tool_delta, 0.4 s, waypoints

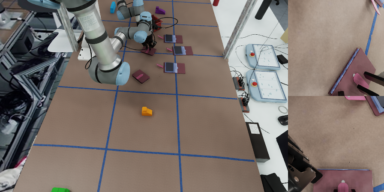R 48 968 1160, 10 98 19, 90 0 -43, 25. L 16 975 1211, 17 80 -58, 22 -60 -77, 0. Camera 1001, 1 81 59, 100 -1 0

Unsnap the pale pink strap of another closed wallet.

R501498506500500500501 L500500500500500500499
